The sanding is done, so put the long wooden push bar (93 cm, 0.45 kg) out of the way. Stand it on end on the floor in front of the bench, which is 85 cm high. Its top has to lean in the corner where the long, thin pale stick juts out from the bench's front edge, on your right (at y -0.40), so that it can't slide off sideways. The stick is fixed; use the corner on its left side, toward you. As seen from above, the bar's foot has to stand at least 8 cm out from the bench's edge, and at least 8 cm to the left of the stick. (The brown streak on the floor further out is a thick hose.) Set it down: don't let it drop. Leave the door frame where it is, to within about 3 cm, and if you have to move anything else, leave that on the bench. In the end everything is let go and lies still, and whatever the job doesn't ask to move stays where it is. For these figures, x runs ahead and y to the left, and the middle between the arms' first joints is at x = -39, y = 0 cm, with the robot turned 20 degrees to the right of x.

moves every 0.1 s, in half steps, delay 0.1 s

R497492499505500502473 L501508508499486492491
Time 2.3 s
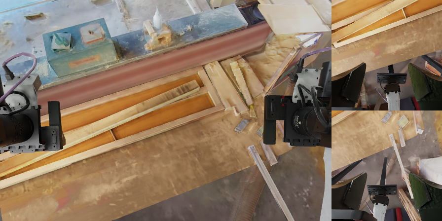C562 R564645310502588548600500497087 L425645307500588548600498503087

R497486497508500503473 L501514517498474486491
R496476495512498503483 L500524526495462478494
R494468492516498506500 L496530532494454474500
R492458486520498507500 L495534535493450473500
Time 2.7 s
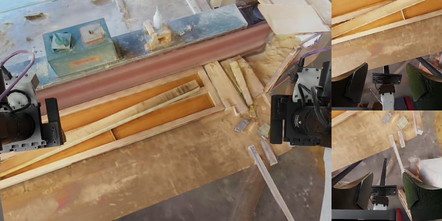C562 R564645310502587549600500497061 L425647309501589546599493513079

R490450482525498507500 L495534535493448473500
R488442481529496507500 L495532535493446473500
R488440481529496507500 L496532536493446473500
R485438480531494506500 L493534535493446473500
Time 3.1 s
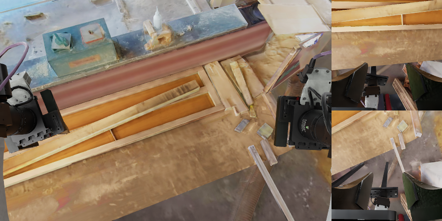C562 R565639307500582557600503495061 L424653314501591541590482539079

R483436481531494506500 L493536535493446473500
R483432481533494506500 L492536534493446473500
R484430478535494505500 L493536535493444473500
R482426477536492502500 L491538536494444474500
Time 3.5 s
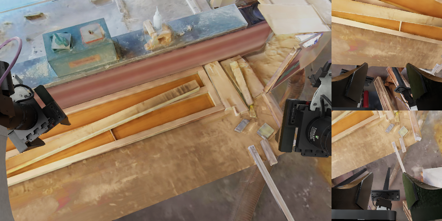C562 R564634304499576565600506495061 L423659319501593537575475561079

R481424475538492502500 L491540536494444474500
R478424474537492500500 L491542536492444475500
R478424474537492500500 L489542535492444475500
R478424473536490498500 L487544536492444475500
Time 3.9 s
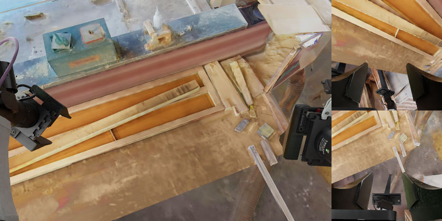C562 R563626300498567574600507496061 L422665324501594533554471579079

R478426473536490498500 L486546534492444475500
R475426472536490498500 L485546532492444475500
R472428470535490496500 L485548532490444476500
R472430470535490496500 L483550531491444478500
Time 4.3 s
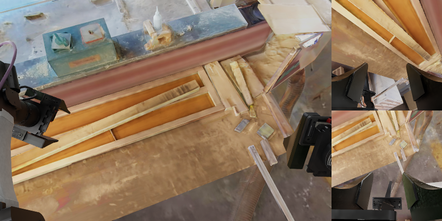C562 R561620296498558581600507498061 L420672328502595530529471591079

R474432470533490495500 L482552529491444478500
R475436472532490493500 L481556527491444478500
R474438474530490494500 L480556526489444479500
R474446474527492493500 L480560526489444479500
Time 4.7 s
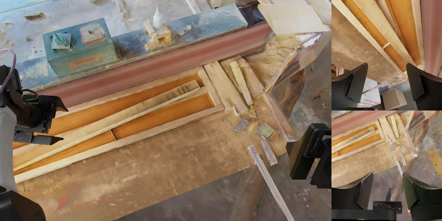C562 R559614292498550587600505500061 L417680332503597526503474596079

R478448474526494494500 L480564524489444479500
R481456482521494493500 L478570525491444480500
R486462488517494495500 L476568525492446482500
R487468495516494496500 L481552521496456484500
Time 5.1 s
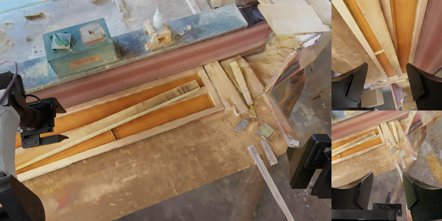C562 R558611289498545589600504500061 L414689335505597523480479596079

R487470495514494496500 L487544514495466489500
R487470495514494496500 L493540503494476492500
R490472496514494496500 L495540498494482492500
R490476496512494497500 L495540493492486491500
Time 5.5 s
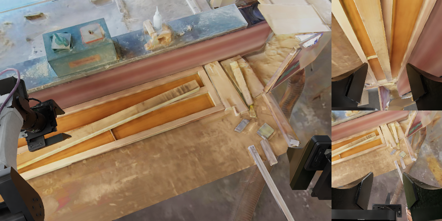C562 R557609289498543590600503501061 L413696338505597522464481591079

R493484499507496497500 L495536493492488492500
R495490498506498498500 L497532493492488492500
R497496499 L498530490492490492500
L498530490492490492500
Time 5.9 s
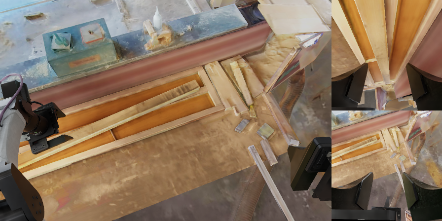C562 R557607289497539592600502502061 L412699338505598521461483590079

R501504502 L498530490492490492500
R501506502 L498526490492492492500
R500504500 L500520489493494494500
R503506501 L500514489493496494500
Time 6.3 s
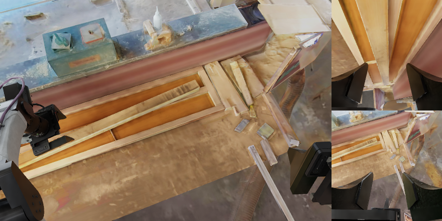C562 R556606288497537593600501503061 L412702338506598521459484590079

R503506503 L500514489493496494500
R503506501 L500512489493496494500
R503506501 L500512489493496494500
R503506501 L501510491494496496500
R503504501 L501506493
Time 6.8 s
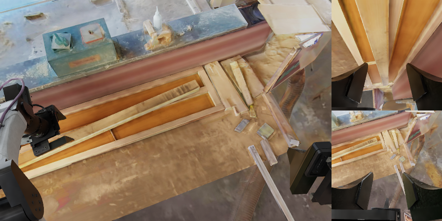C562 R556606288497538593600501503061 L412703337506598520457485589079

L504504494
L504502494
L504502494
L503502492
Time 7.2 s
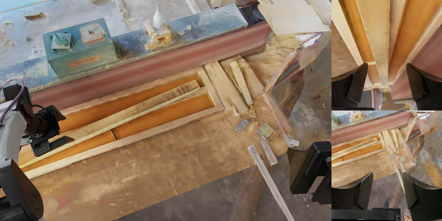C562 R556606288497538593600501503061 L412703337507598520456485589079

L504502494
L502502495
L502502495
hold
hold
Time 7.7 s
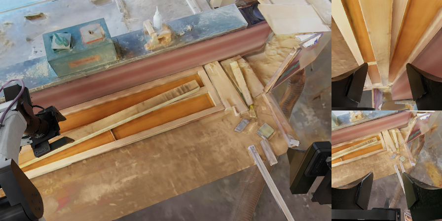C562 R556606288497538592600501503061 L412703337507598518456486589079

hold
hold
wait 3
L502514499497500497486
L501528497492500497486
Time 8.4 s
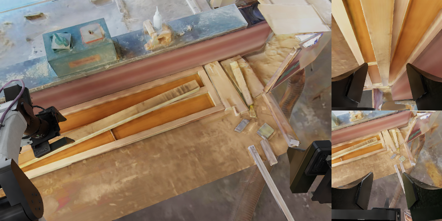C562 R556607288497538592600502503061 L412703336507598518456487589074

L502546495487500495491
L503556492484500494500
L503552492486500493500
L503546492487500495500
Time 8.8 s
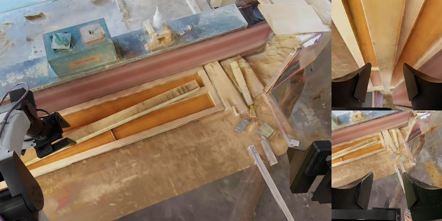C562 R556607288497538592600502503061 L413712335511599510456496590065

L503538492490500496500
L503534492491500495500
L502522495495500498500
L501512497
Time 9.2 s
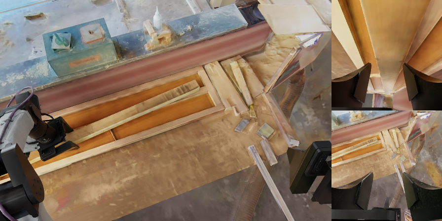C562 R556607288497538592600502503061 L413718333513599504456502590065

L500504500
L499502503
L499502503
L499502503
L499502503500500500460
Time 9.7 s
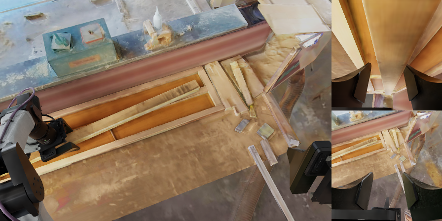C562 R556607288497538592600502503061 L413718333513599504456502590065

L499502503500500500460
L499500503500500500460
L499500498497502499461
L499500498500502500461
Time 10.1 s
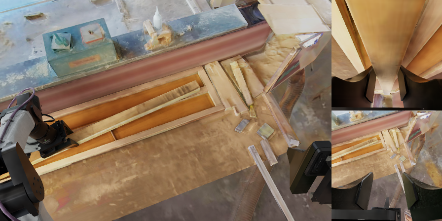C562 R556607288497538592600502503061 L413718334513599505455501590040

L500500500500502500461
L503480497503504501490
L507460495506506504490
L518434492511514506490
L528408490517520510490
L544376490523526514490
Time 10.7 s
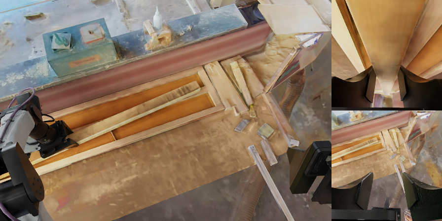C562 R556607288497538592600502503061 L413718333513599504456502590040

L558350497533530516490
L549370508531524513490
L532406508526516506490
L515444505516508502490
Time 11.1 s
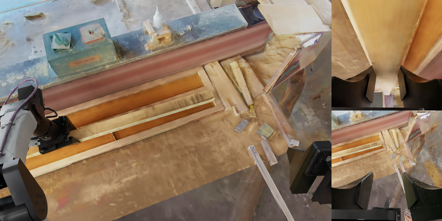C562 R556607288497538592600502503061 L420704332507599511469492595040

L507458506513504501490
L506458508515502500490
L505458511516502502490
L505458511516502502490
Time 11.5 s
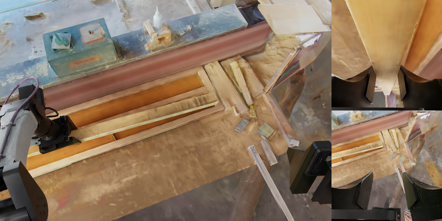C562 R556607288497538592600502503061 L420703331507599510470492595040

L505462511515502500490
L505472511511502500490
L504486509508500499490
L504498509
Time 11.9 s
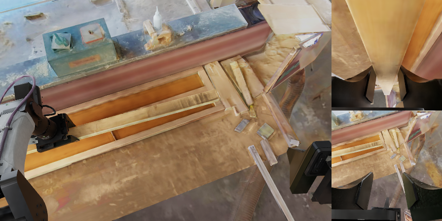C562 R556607288497538592600502503061 L420699332506599515470487595040

L503500507
L503500507
L500502504
L498500505
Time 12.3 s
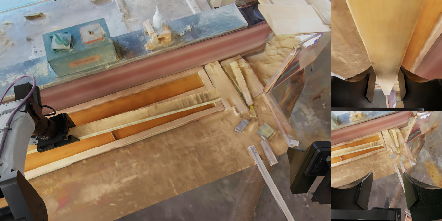C562 R556607288497538592600502503061 L421699332507599516470487595040

L498500505
L500500504
hold
hold
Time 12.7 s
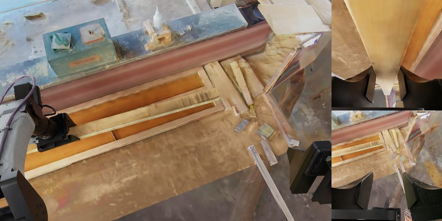C562 R556607288497538592600502503061 L421699332507598517470486594040

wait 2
L514478492502510506490
L531456485507522510490
L550432479515534515490
L564416473519542520490
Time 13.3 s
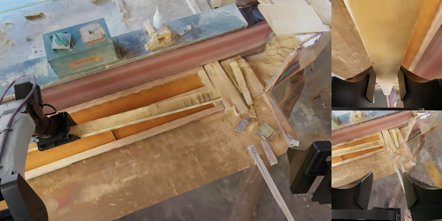C562 R556607288497538592600502503061 L423695332506598520474482595040

L568420467521546524490
L564428466520546526490
L557444465519544529490
L552450469520542531490
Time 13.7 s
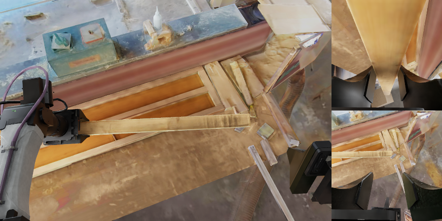C562 R556607288497538592600502503061 L438679328505594535501465594040

L550454475523540529490
L547454482528538530490
L545454489532538530490
L544454501537536530490
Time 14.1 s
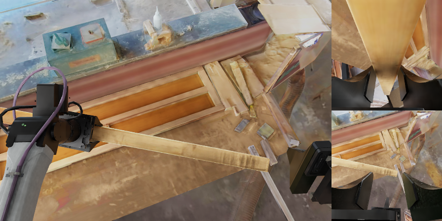C562 R556607288497538592600502503061 L449672321505590543526457586040

L544452512543534530490
L545450520547532528490
L547450528552532526490
L549446534555530522490
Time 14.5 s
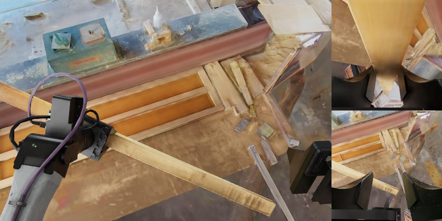C562 R556607288497538592600502503061 L458668317508584554545449573040

L553442538559528521490
L557436543560526518490
L563432547565526514490
L567428550567526511490
